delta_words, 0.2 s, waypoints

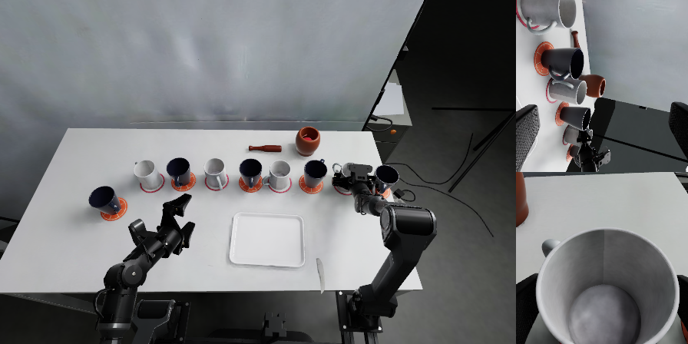R 363 878 567, 8 53 85, 99 1 -10, 98. L -188 674 311, 33 33 89, 4 -94 33, 99. Camera 952, 0 84 55, 100 0 0

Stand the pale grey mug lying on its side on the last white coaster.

R left 4 up 11 near 29 tipnear 1 open 1 L right 0 open 1
